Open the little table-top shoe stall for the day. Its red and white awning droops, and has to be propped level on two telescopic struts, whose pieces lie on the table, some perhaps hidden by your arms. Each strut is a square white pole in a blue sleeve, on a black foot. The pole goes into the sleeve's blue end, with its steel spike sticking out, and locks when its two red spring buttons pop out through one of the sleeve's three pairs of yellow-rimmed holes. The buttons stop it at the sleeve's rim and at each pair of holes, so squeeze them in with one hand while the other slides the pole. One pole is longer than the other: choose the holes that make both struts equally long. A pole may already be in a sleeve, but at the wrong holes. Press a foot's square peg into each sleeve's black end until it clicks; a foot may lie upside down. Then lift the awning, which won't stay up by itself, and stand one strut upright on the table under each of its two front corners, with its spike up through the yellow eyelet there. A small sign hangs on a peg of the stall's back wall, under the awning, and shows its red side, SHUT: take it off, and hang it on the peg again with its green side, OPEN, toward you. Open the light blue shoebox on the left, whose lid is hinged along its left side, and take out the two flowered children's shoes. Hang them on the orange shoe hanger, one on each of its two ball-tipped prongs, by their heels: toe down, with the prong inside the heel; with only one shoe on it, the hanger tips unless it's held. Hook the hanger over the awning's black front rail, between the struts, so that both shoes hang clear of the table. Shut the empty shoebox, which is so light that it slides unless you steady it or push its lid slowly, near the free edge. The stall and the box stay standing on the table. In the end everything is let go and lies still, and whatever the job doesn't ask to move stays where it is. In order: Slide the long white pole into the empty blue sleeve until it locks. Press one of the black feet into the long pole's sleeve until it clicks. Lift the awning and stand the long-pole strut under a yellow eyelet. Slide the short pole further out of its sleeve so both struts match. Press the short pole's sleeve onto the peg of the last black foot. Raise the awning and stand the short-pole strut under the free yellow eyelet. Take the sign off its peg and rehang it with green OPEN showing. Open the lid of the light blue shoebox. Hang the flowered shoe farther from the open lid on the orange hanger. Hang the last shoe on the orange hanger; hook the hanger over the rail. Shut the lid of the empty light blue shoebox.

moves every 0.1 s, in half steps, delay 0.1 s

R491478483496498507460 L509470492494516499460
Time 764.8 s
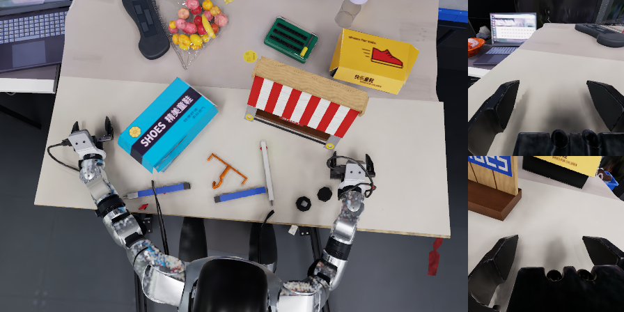C578 R589725300519538591597476490084e563713216 L397721323480521596598502520083e433701242

R481456469492498514460 L520442481487530499460
R472442457490496517460 L527418476483540497470
R466446454489496519479 L532410476484542496489
R458460453489496519491 L533418475485542494500
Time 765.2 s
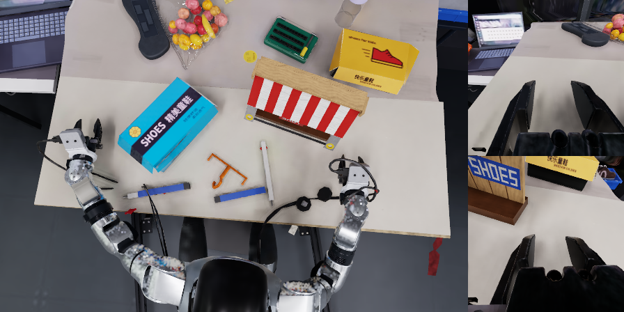C578 R585717295514543589598483493032e565711215 L400709319499529596600504500042e428696238

R451470456487496518500 L536426470482542495500
R465482473491496511500 L527460481488528493500
R456496475491496508500 L535466478489528496500
R444502473491496508500 L549470475489532496500
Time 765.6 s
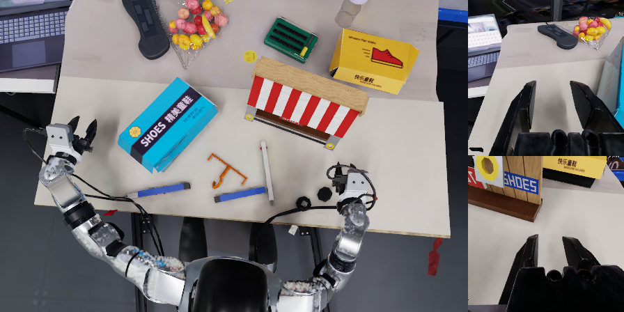C578 R577713289508548587599490496031e565711216 L405699316519537591598501479041e424687237

R432502471491494508500 L566466468490540501500
R432504471491494508500 L577474470493540501500
R448508478490496506500 L559484476494530499500
R441506478491492508500e524482486 L560484479498528499500
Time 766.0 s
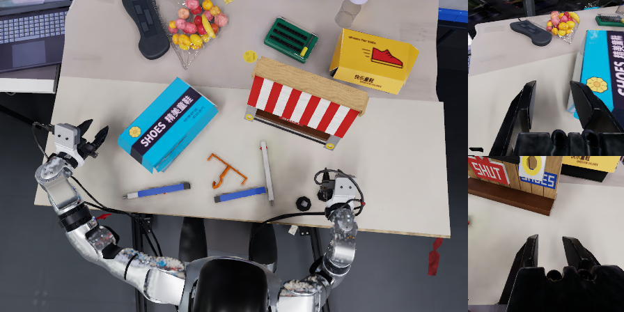C578 R567712285505551586600492498031e565711217 L417695311539543581590500457041e422685235

R439508477489490512500 L564488476497528501500
R438508479490490513500 L568492476497528501500
R443508479491492511495 L571490476498528499500
R440510480491492508495e519486483 L574490475498530499500
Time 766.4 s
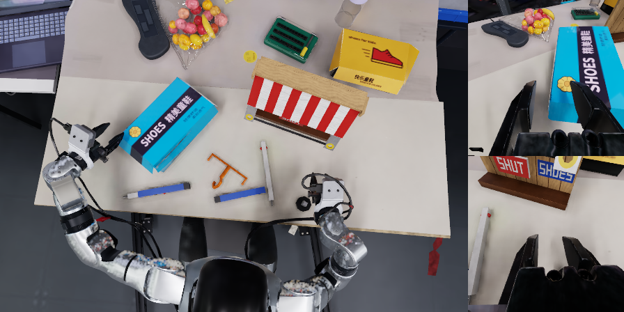C578 R559712282501555584600496502030e567709216 L428695307551546573581501442041e422685234

R444510482492492507500e526480478 L569490475498528499500
R445512483492494507500 L571492476498528499500
R442514485491494508500 L575498473496530500500
R451516486492494507500 L569498475496528500500
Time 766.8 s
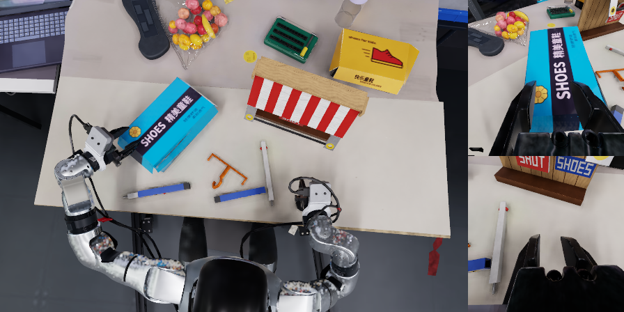C578 R549713279496557582600499505027e570706214 L441694303563548561569501428041e422685233

R453518485491494504500e513484501 L569498475496528500500
R454516488492496502500e514484503 L574494475497530501500
R457518487491496500500 L568496476497528501500
R453518490492496502500 L568500474497526501493
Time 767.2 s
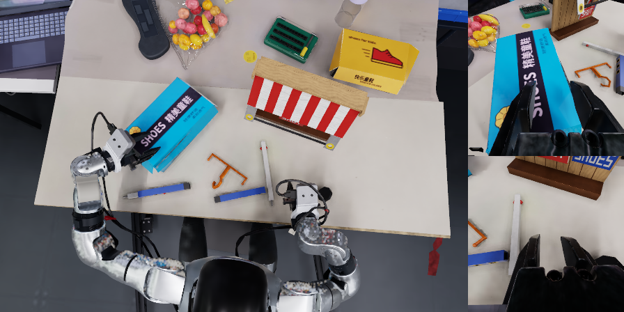C578 R543715278494560580600499509027e571705215 L453694299572550549556500417041e422685234

R457520487492496502500 L569504472497522501493
R458518488492496502500e504492518 L569504472497522501500
R460518489492496502500e505486519 L570508470495518502500
R460518489491498500500 L569512468496516503500
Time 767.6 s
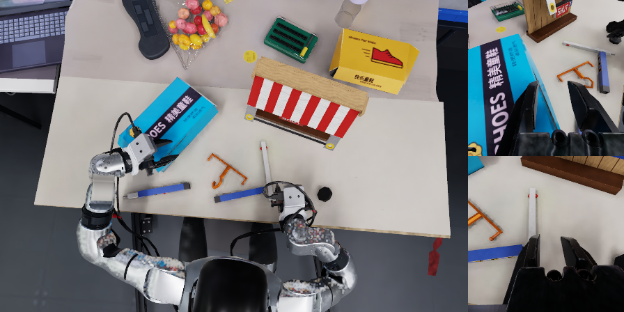C578 R534717275491563577599500512027e570706218 L467695293577553535541500409035e423686236

R458518490493498501500 L571516464496514503500
R470514492494498499500 L571518464496512503500
R485512494e507486513 L570520466496510503500
R492508498e515478511 L570522466496508503500
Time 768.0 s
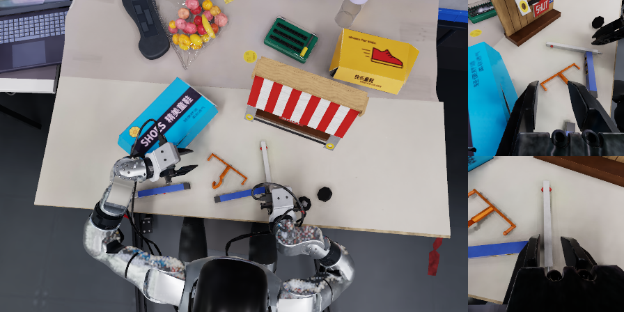C578 R529719274490565575599500514027e569705222 L480699287579555527533499405035e425688239

R496506500 L545516477
R493504501 L543518476496504503500
L550522476497504505500
R503500504e511480504 L567526467497508505500
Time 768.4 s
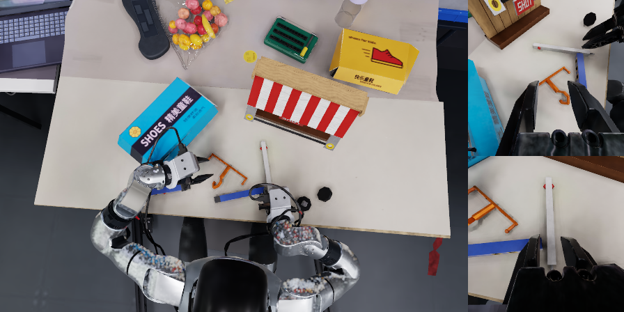C578 R528720274490566575599500514027e571702223 L488702282579557523529500404035e427691242

R503500504e515476506 L543522476495504504500
L541528477495502504500
L544534479497500505500
R503500502 L557538472497504505500e533520523
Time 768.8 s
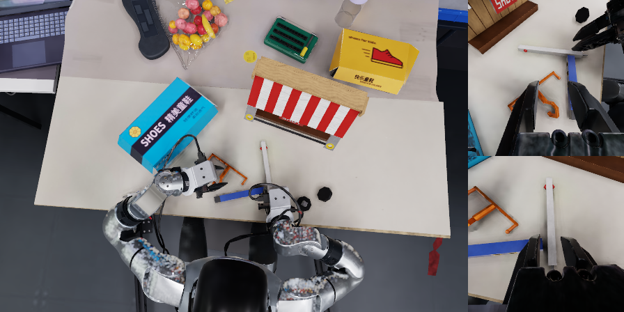C578 R527720274489565575599500514027e572700224 L498706277578560519525499403035e432694246

R506500501 L538530482497502505500e518504517
R503500502e511480504 L530528483495502504500
Re511478504 L529524489
L529522489498500503500
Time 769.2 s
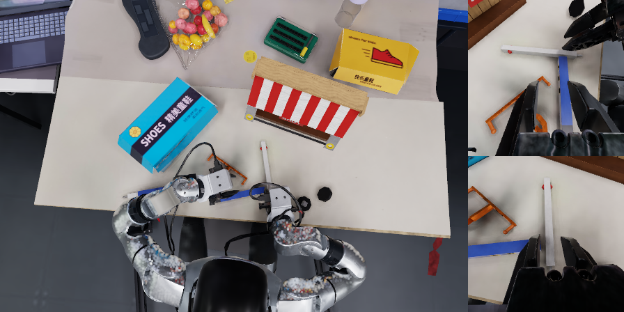C578 R529720274491565575599499513027e573699224 L506712273576563516522499402035e436697250

R497500498 L523520492e512502511
L519516495e506494510
L517512494
L518508496
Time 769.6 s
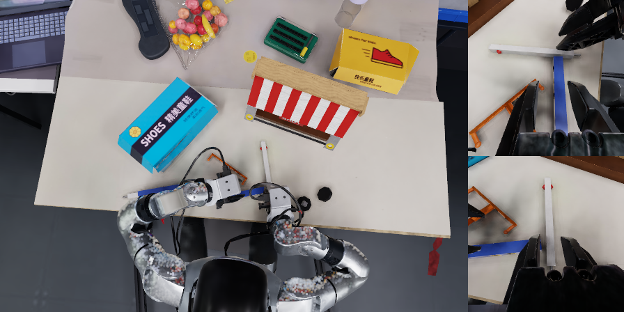C578 R528720274490566575599500513027e574697224 L509716271574565516521500402035e439698251

Re509482505 L515506497498498499500
Re509482505 L514506499e507496508
L514508499497500501500e504494509
L511504501
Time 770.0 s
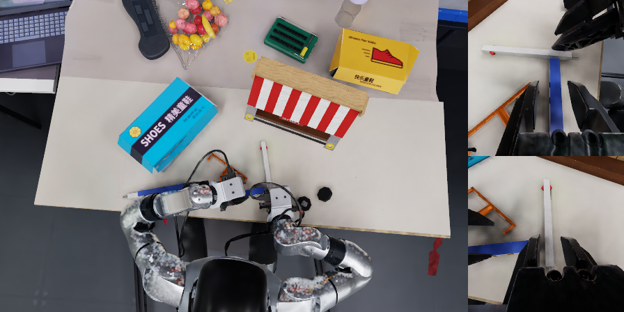C578 R528720274490565575599499513027e575695225 L511717269574565516521500402035e440698252

L507500504
L504496505
L503494506
L503494506
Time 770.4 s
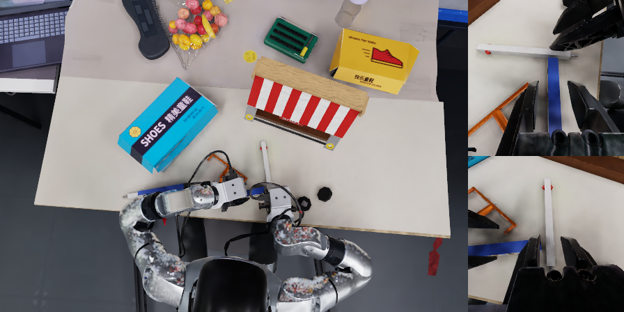C578 R528720274490566575599500513027e575696225 L512718269574566515520499402035e440698252

L503494506
L503496506
L502496505
L501496503
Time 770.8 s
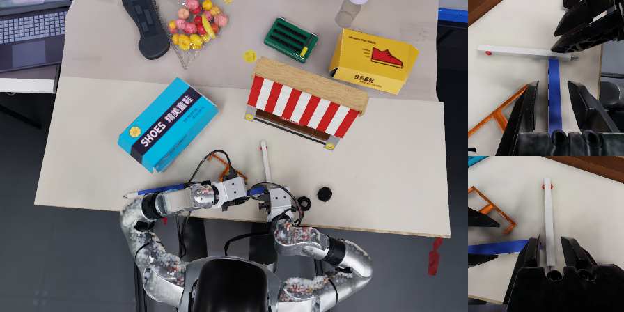C578 R528720274490566575599500513027e575695225 L512718269574566515521499402035e440698252

hold
hold
hold
hold
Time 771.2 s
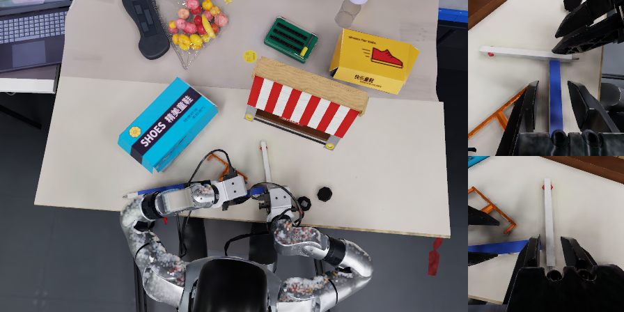C578 R528720274490566575599500513027e575696224 L512718270574565516521499402035e440698252

R500512488
R501522478
R502528471
R500524475
R501518482
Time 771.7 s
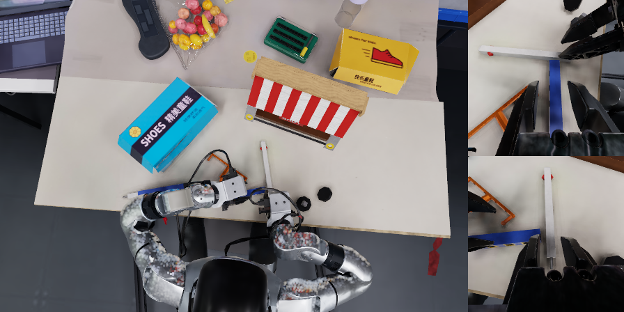C578 R529723270491566575599500513027e575697221 L512718270574565515521499402035e440698252

R499518490
R498518495
R498520495
R500520496
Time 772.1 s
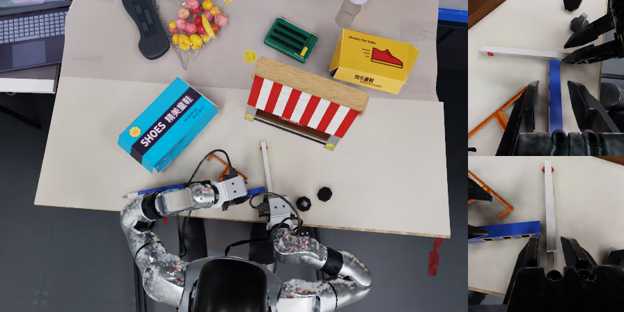C578 R529726269491565575599499513027e575699217 L512718270574565515521499402035e440698252

R497520496
R497520496
R497516496
R498510495
